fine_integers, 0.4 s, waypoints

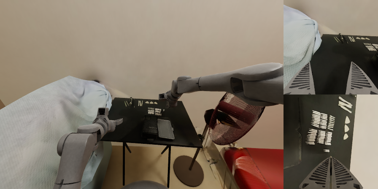R 638 -183 48, 57 0 -82, 82 -1 57, 1. L 441 216 83, 84 0 -54, 0 -100 0, 119. Base. Camera -116 26 598, 86 0 -50, 0 -100 0
63796,-18306,4818,18836,18710,5835,125,44125,21618,8302,-27569,27,-15063,11862,0,0,0

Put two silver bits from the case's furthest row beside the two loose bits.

64333,-18851,4094,18778,18631,5899,0,44135,21619,8305,-27567,35,-15097,11863,-7,-1,0
